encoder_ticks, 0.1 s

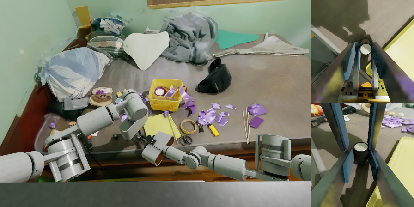R joints -58 95 8 -44 66 -10 -26, 438 101 20, 54 75 -37, 81 -58 -1, 23. L joints -126 -108 150 -62 -22 95 -116, 438 108 45, 0 1 -100, 82 -57 0, 28. Torso joints 34. Base. Camera 57 0 765, 65 2 -76, 0 -100 -2
1387,3126,2140,1551,2794,1933,1750,23,614,824,3754,1343,1794,3131,729,28,34,0,0,2048

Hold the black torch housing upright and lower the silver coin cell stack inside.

1386,3126,2138,1549,2793,1932,1750,19,614,824,3754,1333,1793,3140,726,27,34,0,0,2048
